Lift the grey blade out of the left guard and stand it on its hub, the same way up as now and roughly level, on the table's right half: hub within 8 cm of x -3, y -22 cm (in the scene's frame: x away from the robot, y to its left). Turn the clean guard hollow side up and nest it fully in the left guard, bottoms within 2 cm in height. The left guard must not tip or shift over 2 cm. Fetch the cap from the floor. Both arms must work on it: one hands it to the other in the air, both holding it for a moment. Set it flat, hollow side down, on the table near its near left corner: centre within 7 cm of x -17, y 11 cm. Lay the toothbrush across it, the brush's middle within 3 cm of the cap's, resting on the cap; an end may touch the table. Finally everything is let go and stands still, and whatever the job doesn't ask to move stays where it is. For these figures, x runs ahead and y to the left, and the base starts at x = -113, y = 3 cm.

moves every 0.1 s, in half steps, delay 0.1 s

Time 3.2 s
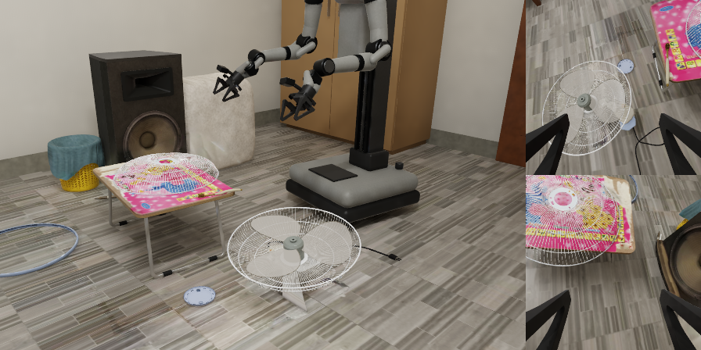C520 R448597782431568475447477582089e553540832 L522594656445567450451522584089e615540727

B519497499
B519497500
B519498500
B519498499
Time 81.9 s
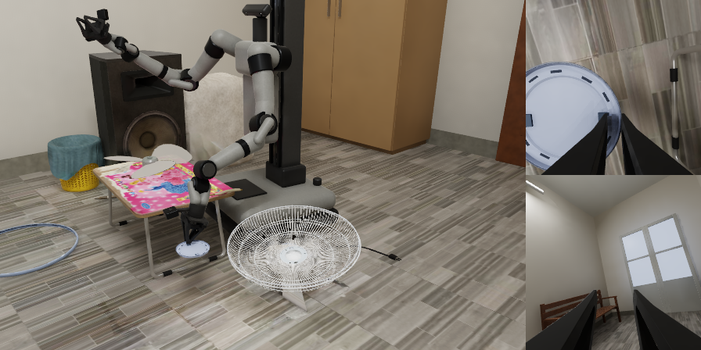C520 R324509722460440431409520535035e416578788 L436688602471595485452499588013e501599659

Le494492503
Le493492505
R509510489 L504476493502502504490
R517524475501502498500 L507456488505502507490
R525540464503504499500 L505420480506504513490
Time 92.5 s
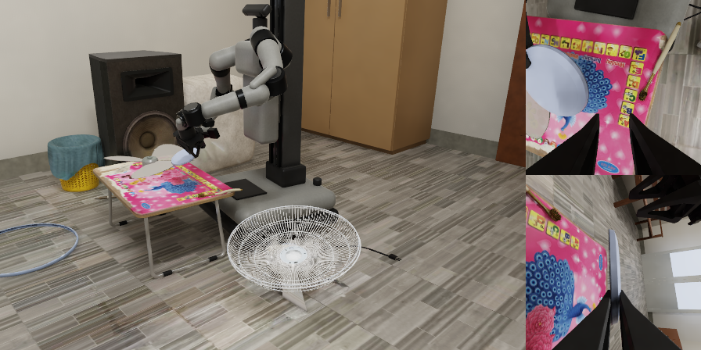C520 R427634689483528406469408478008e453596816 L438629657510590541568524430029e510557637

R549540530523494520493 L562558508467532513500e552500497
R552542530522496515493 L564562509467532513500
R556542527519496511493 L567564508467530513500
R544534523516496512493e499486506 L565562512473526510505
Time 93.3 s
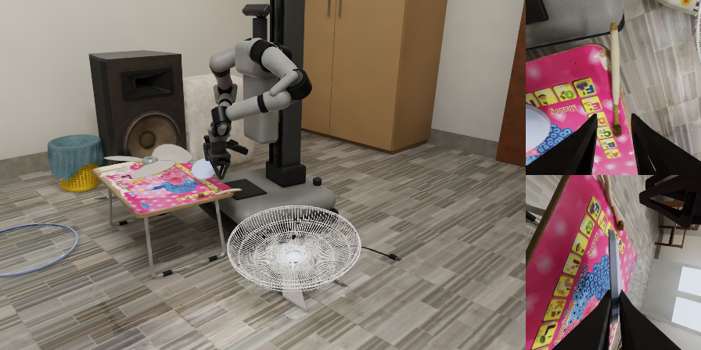C520 R443647697481546413489411455008e455592820 L460651660502600501534501406033e528560638

L498496496
L497496498
L497496498
L497496498
L497496498
L497496498
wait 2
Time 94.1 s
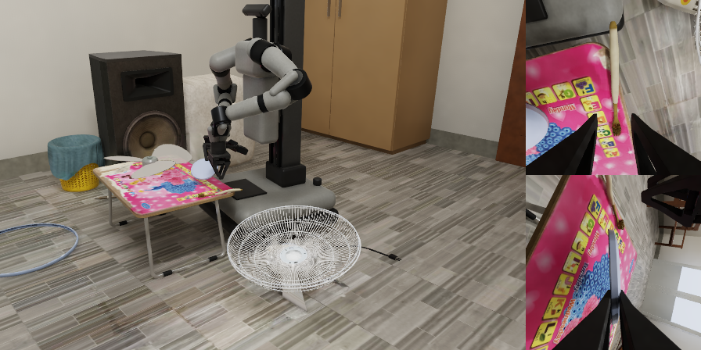C520 R443647698481546413489411455008e454592820 L460651660502600501534500406033e528560638

hold
L500522500501498498500
L500544500500496500500
L501558503
L503560511503496499500
L500546507
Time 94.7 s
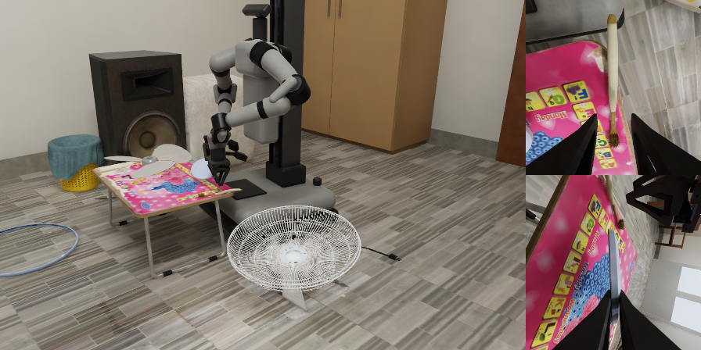C520 R443647698481546413489411455008e454592820 L459659659501600500536500407033e528565639

L499534506
L500530504
L501532505
L503520506
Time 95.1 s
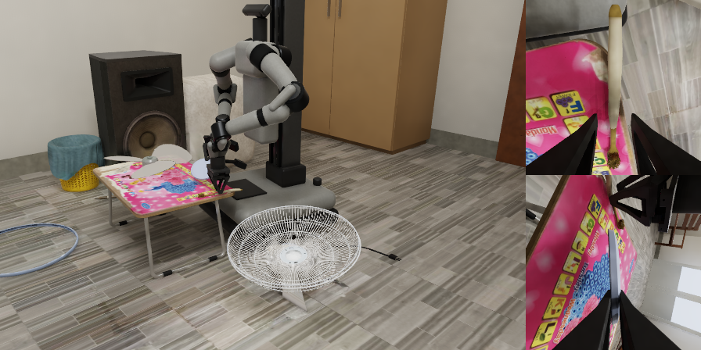C520 R443647698481546413489411455008e454592820 L458667659501600500538500407033e527571640

L503506506
L501500505
hold
hold
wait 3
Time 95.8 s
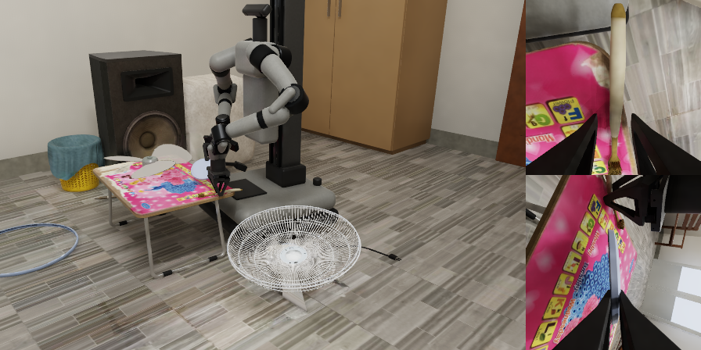C520 R443647698481546413489411455008e454592820 L459668660501600501538500407033e526572641

hold
hold
L502498501501500498466
L502498501501500498466
L501498498500500500481
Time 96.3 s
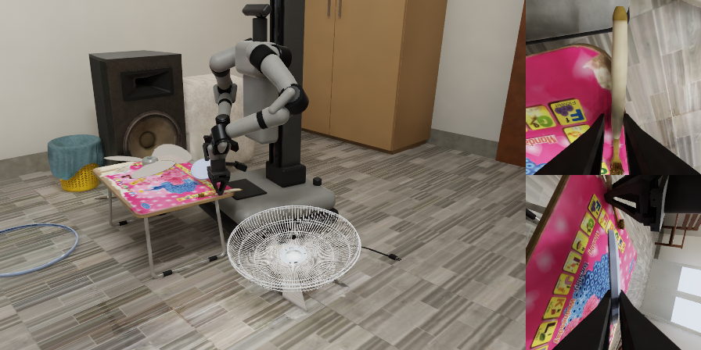C520 R443647698481546413489411455008e454592820 L459668660501600501537501407009e526573641

L500498496500500500491
L501498498500500500491
L501498498500500500491
hold
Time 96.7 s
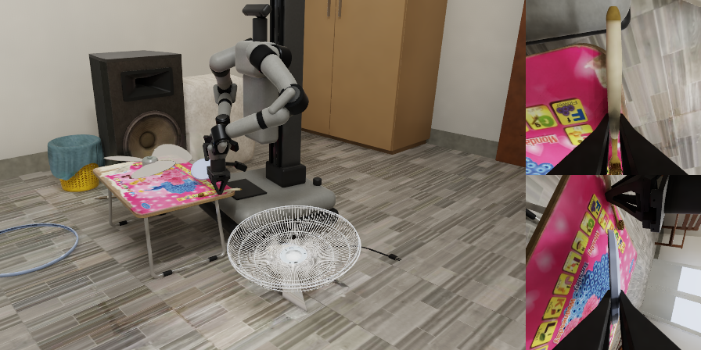C520 R443647698481546413489411455007e454592820 L459668660501600502537501407009e526572641

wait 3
L498476499
L497454501
R500500491 L480430502498498499491
R503500483 L463416500497494501491
R507498451e497526466 L443418507497490501491
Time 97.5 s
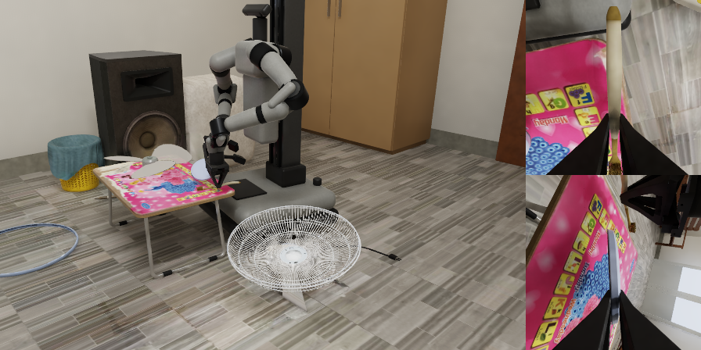C520 R443648697480547414489412454007e455593819 L457659661502600503539502408009e526568639

R510494425e500542447 L431426509497488501491
R508492417 L437446510499492502491
R504494421 L451458513499494502491
R505514450 L478478506
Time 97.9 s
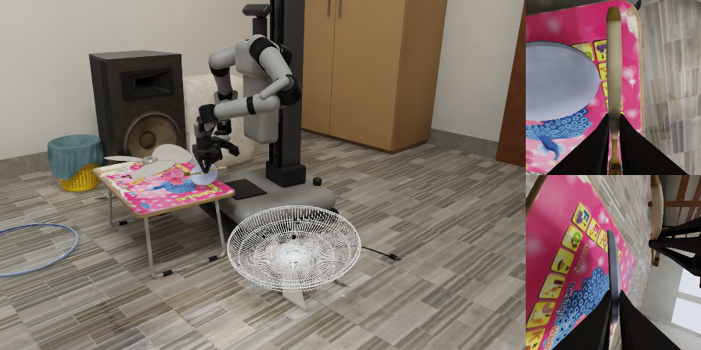C520 R443649684479547414489412454007e456601810 L444645662501600502545501411009e520564638

R511526472 L493492505
R508530491503498499514
R505526496504498498500
R506524501515498495511
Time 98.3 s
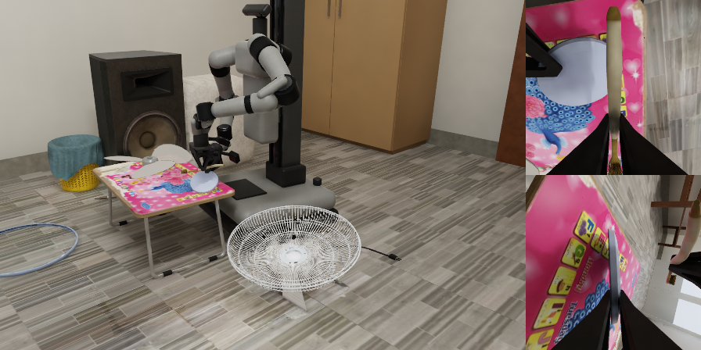C520 R445655681480548415489412453013e458604806 L443644663501600502545501411009e519564638

R508528507525498493500
R505522507525498493500
R508516507523500492500
R507512508517500494500
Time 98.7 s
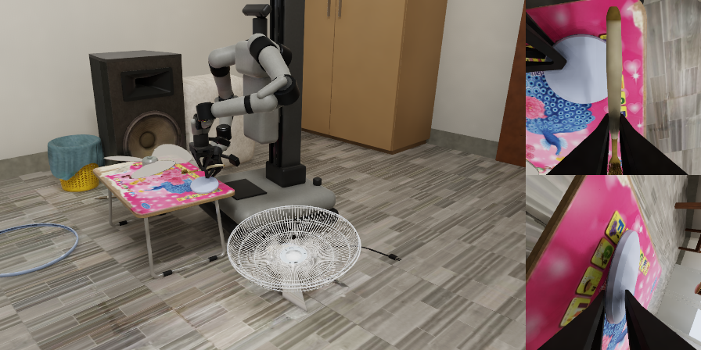C520 R445662683482563424487422438019e457604805 L443644663502600501545501411009e519564638

R510504510512500495500
R510498522506500497500
R510492531
R504476532494492499500
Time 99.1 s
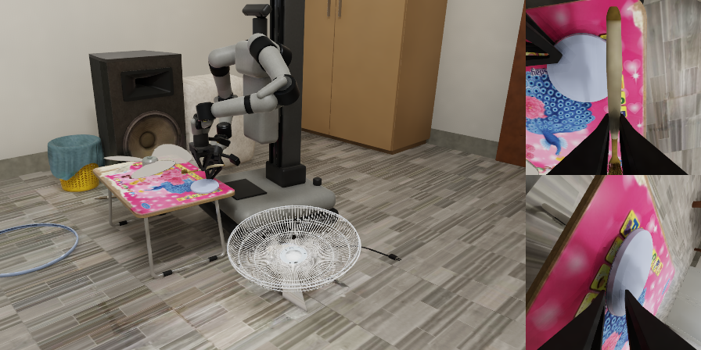C520 R445663688482569430485428432019e455602807 L443644663502600501546500411009e519564638

R503456527489488499500
R494432522484480500500
R482416520480478502500
R478426518482480503500e437428526
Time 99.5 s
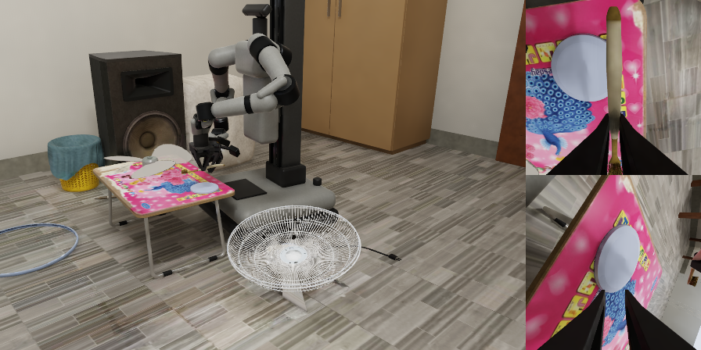C520 R444651693491562422492421439019e449593814 L443644663502600501546500411009e519564638

R487442515487484502500e445436515
R498470508496490500500
R503486502
R511494497
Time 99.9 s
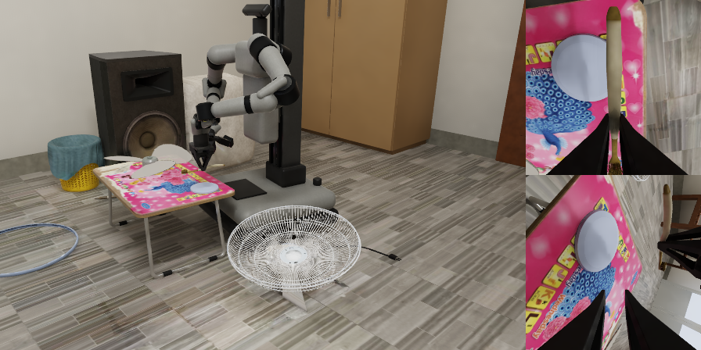C520 R441645695494558419498419442019e442585817 L443644663502600501546500411009e519564638

R514494496
R512494495
R513494498
R508496498
R504496498
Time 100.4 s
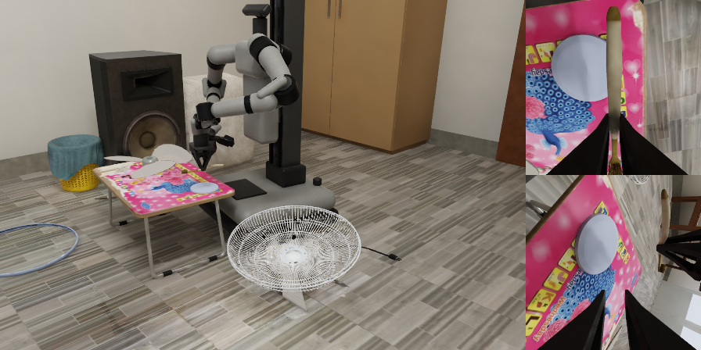C520 R442644695495558419497418442019e442585817 L443644663502600501546500411009e519564638

hold
hold
hold
L499512513
L499526527
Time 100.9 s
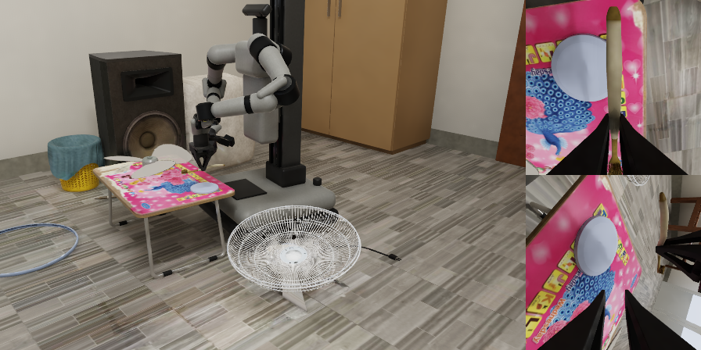C520 R442644695496558418497418442019e442585817 L443644663501600501546501411009e518566638

L499544543
L501556551
L501552547
L501546535
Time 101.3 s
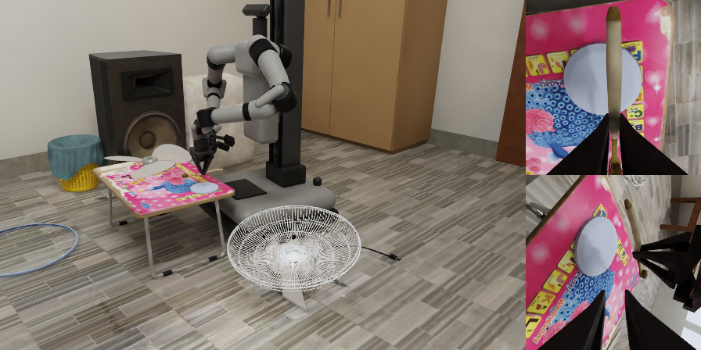C520 R442644695496558418497418442019e442585817 L442654672501600502545501411009e517572641

L501536519
L502530513
L500528507
L501528505
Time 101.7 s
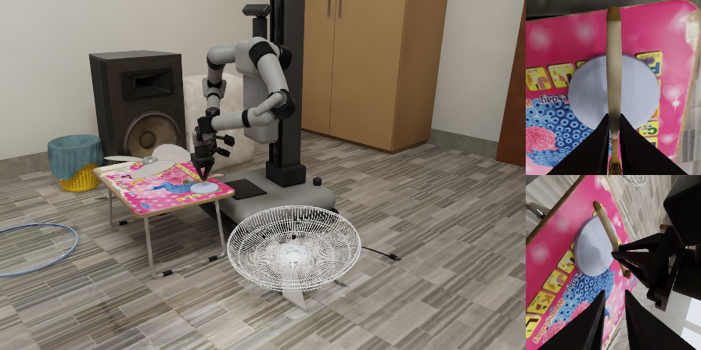C520 R442644695496558418497418442019e442585817 L442659674502600501546500411009e516577643

L501526505
L502524504
L501516503
L502506504
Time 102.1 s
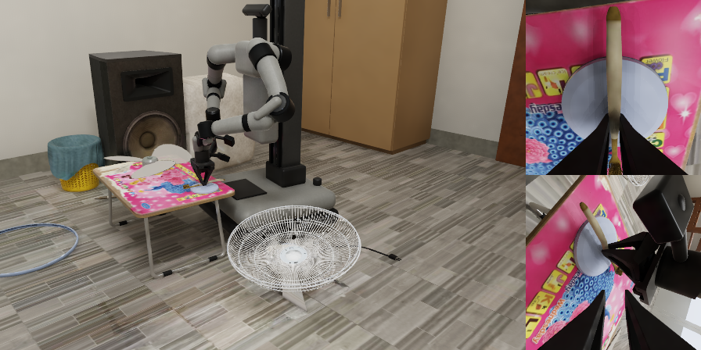C520 R442644695496558418497418442019e442585817 L442664675502600501546500411009e515580644

hold
hold
L502500501502502501517
L502500501502502501517
L502500501500500500514
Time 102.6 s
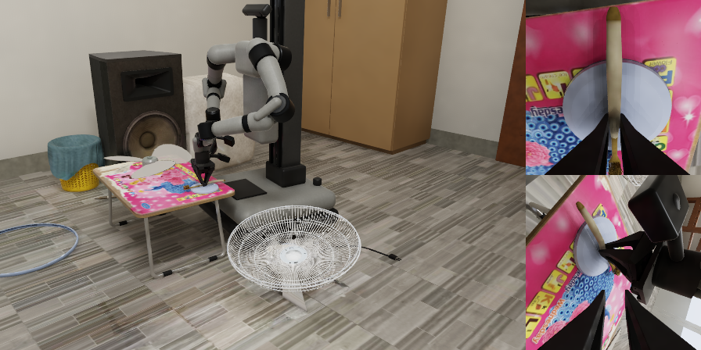C520 R442644695496558418497418443019e442585817 L442665675502600502546501411017e515581645

hold
hold
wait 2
L501478498
L501458498
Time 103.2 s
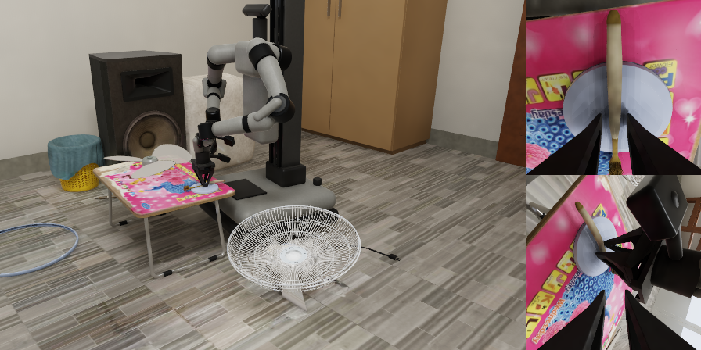C520 R442644695496558418497418443019e442585817 L443665676502600502546501411024e515580644

L495432481
L486416460
L484420443
L480428431
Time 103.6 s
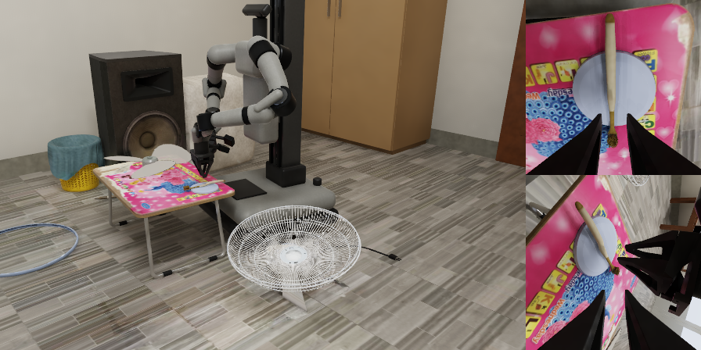C520 R442644695496558418497418443019e442585817 L441651671501600503545502411024e516572641

L485446441
L490460453
L495478476
L497490489
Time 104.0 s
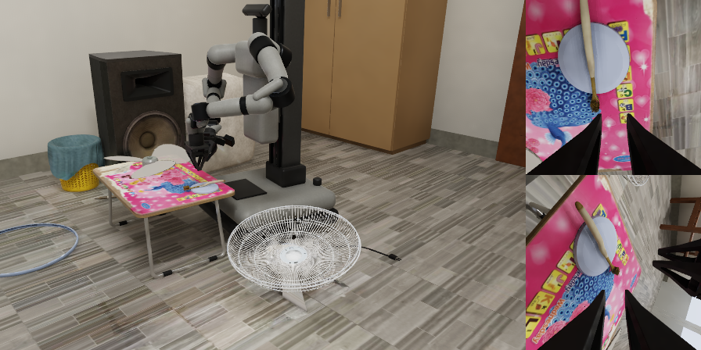C520 R442644695496558418497418443019e442585817 L439643663501600502545501411024e515566638

L500494496
L499494497
L499494497
L499494497
L499496497
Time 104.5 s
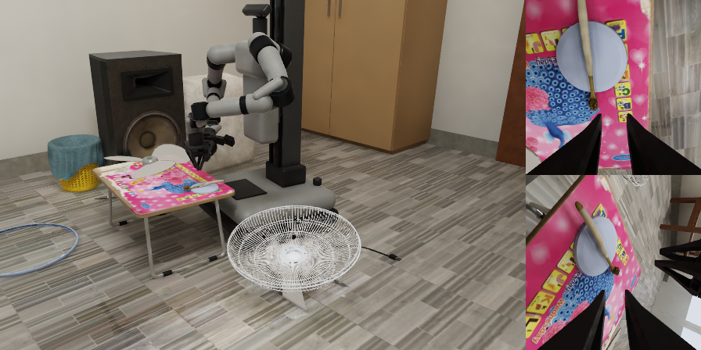C520 R442644695496558418497418443019e442585817 L439643663501600502545501411024e515566638

L499496497
L499498497
hold
hold
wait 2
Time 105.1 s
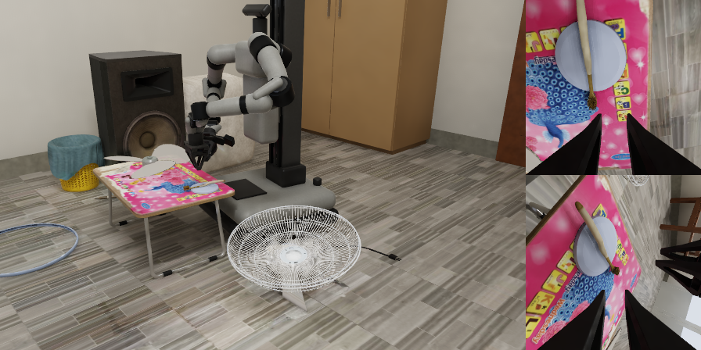C520 R442644695496558418497418443019e442585817 L439643662501600502546501411024e515565638

hold
hold
hold
hold
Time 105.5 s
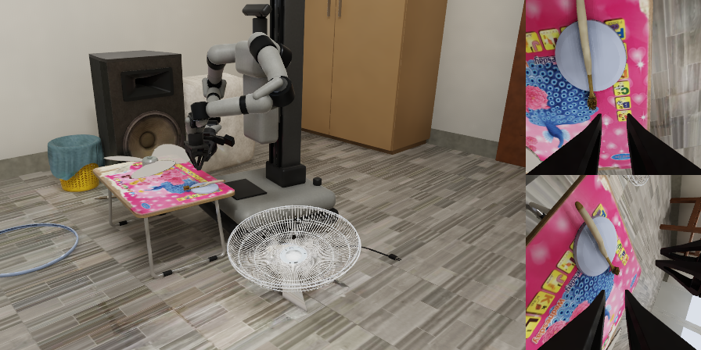C520 R442644695496558418497418443019e442585817 L439643662502600502546501411024e515565638

hold
hold
hold
hold
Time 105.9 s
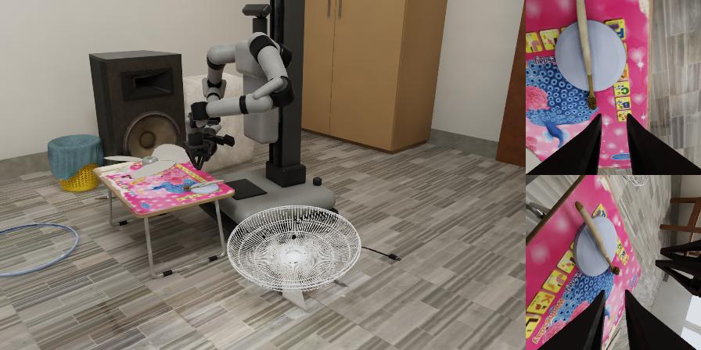C520 R442644695496558418497418443019e442585817 L439643662502600502546501411024e515565638

hold
hold
hold
hold
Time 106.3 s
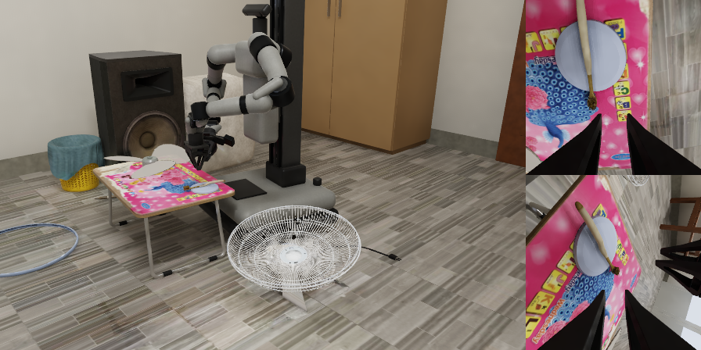C520 R442644695496558418497418443019e442585817 L439643662502600502546501411024e515565638

done
